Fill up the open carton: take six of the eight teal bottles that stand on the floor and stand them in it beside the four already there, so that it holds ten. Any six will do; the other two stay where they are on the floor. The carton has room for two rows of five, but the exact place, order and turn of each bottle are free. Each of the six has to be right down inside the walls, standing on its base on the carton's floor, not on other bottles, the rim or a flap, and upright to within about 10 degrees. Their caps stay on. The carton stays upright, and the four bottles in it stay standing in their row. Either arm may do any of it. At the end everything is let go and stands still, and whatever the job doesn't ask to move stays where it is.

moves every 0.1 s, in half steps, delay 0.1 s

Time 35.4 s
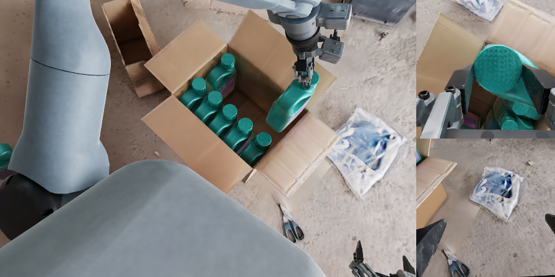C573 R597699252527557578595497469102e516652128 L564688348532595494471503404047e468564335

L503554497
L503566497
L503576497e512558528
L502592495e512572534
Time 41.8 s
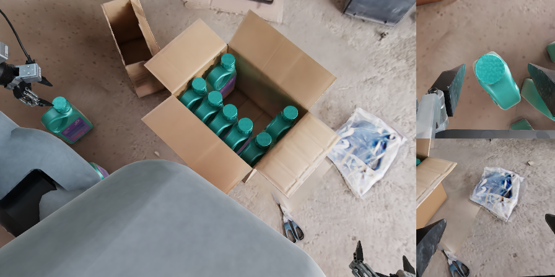C573 R597699252527557578595497469102e516652128 L384725354531595510520503402065e383577316

L496502506
hold
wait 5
L500518500500500500509
L500536500500498500509
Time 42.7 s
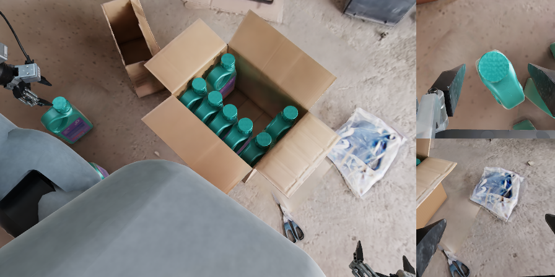C573 R597699252527557578595497469102e516652128 L383726355531594510521504402065e382578315

L501566497500498500506
L499584498
L501570497
L501544502
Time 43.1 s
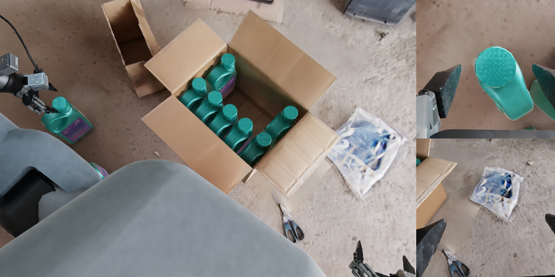C573 R597699252527557578595497469102e516652128 L383739354531595510521504402073e378588317

L498518505
L500506500
hold
hold
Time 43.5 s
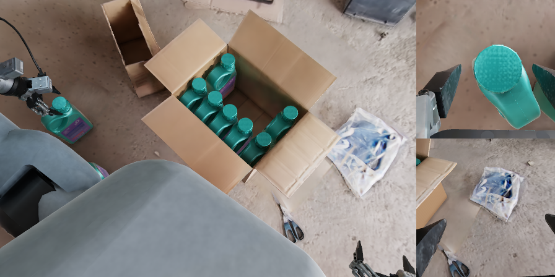C573 R597699252527557578595497469102e516652128 L383742355531595511522504402073e377593318

L500502500500500500460
L500502500500500500460
L500500500500500500471
L501500497500500500488
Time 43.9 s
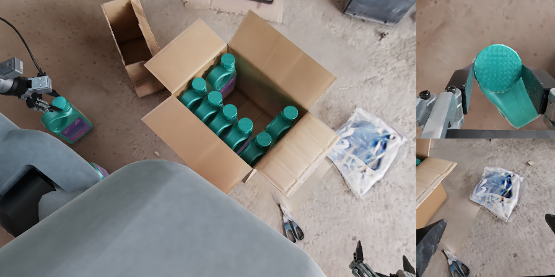C573 R597699252527557578595497469102e516652128 L383742355531595511521504402047e377593318

L502502499500500500488
L502502499499500498488
L500486500
L499472498
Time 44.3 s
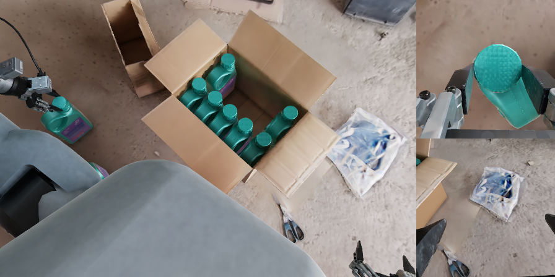C573 R597699252527557578595497469102e516652128 L383742355531594511522504402047e378592318

L500432500
L504404499
L514376504
L525364499
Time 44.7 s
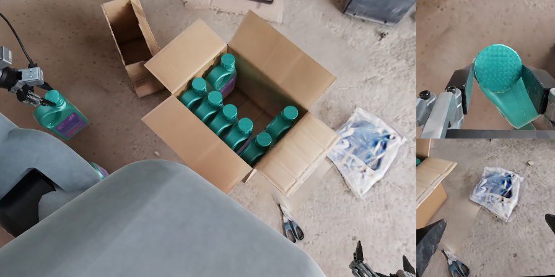C573 R597699252527557578595497469102e516652128 L383731355531594511522504402047e380583317

L543360502
L555366500e539396435
L581378501e538406429
L596384506
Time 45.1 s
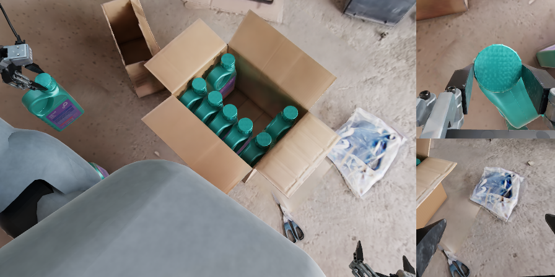C573 R597699252527557578595497469102e516652128 L391700355530595510522503402047e391558307

L617400505
L622412503
L637430502
L641442503
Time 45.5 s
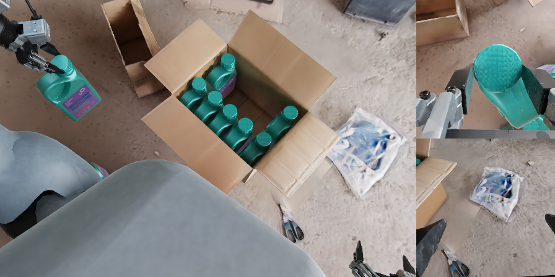C573 R597699252527557578595497469102e516652128 L413681357531595511523504403047e401544296

L647460501
L649470500
L650482498
L651488499500502500490e524492506
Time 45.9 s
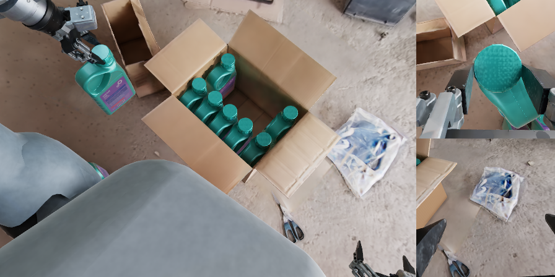C573 R597699252527557578595497469102e516652128 L437673358531594511523504403047e410537292

L650496498e519500519
L652496499
L650500498
L649500500
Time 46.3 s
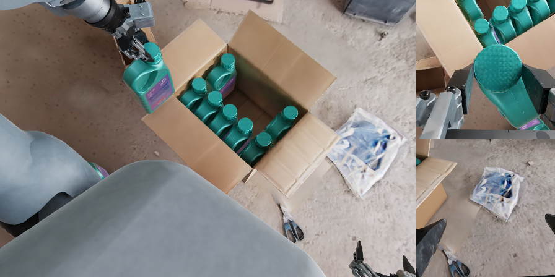C573 R597699252527557578595497469102e516652128 L467672359531594512524504403047e415536296

L649502500e547510555
L648500505501502502490e552514558
L651498506
L651498506
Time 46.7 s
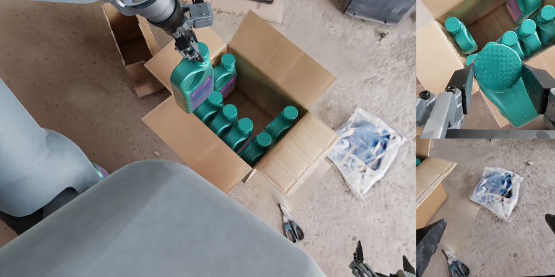C573 R597699252527557578595497469102e516652128 L500672360530595511525504403047e428538307

L651498506
L651498506e589522542
L647502507e586530544
L645506508
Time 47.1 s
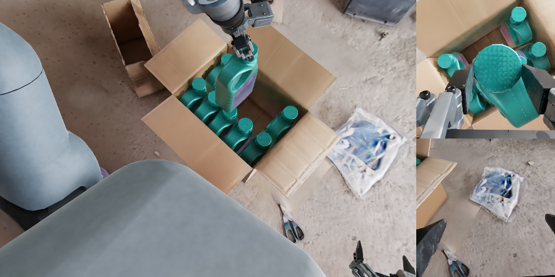C573 R597699252527557578595497469102e516652128 L525672361530595511524504403047e444540315

L621514506
L598518508
L558522507e530532532
L533520503e507528531
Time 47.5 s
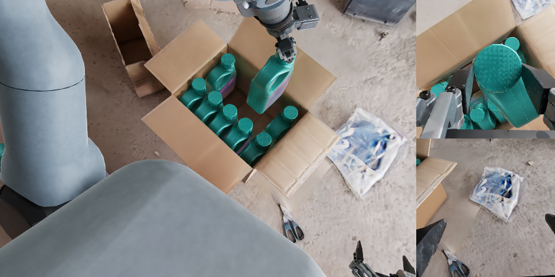C573 R597699252527557578595497469102e516652128 L550675362530595512523505403047e461547321

L513512500
L506502500
L503496503
L503496501
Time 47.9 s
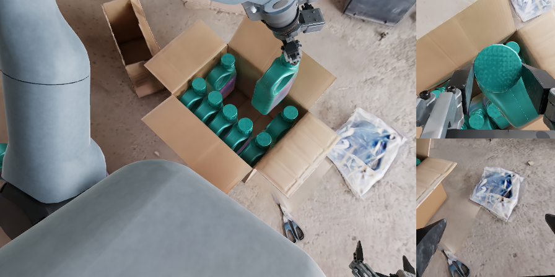C573 R597699252527557578595497469102e516652128 L553678362530595511523504403047e462550324

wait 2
L503510501
L502522499
L501538497
L499546496500502500490e502530529
